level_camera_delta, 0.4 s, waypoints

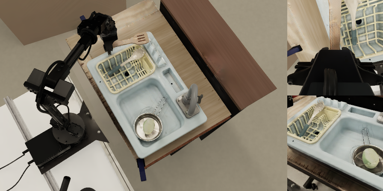R -121 877 452, 0 100 2, 22 2 -97, 24. Camera 1031, 0 96 30, 100 0 0

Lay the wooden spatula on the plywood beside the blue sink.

R486516551498498501476
